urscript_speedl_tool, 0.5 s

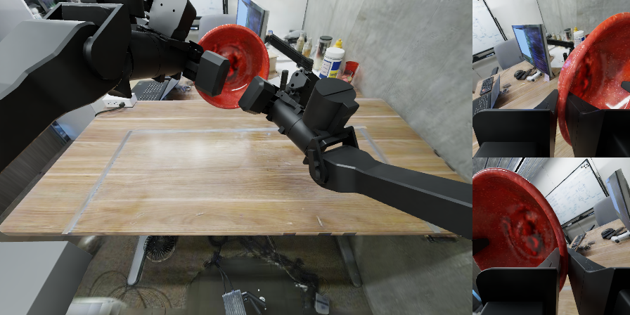R 46 209 419, -50 -14 86, 68 56 48, 3. L -79 140 413, 35 31 89, 86 27 -43, 3. Camera 544, -1 72 69, 100 1 0

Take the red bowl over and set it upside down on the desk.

speedl(in_tool([0.001, -0.002, -0.001, 0.01, 0.01, -0.01]), a=5) # right
rq_move(38) # right
speedl(in_tool([-0.002, -0.001, 0.000, 0.00, 0.00, 0.00]), a=5) # left
rq_move(255) # left
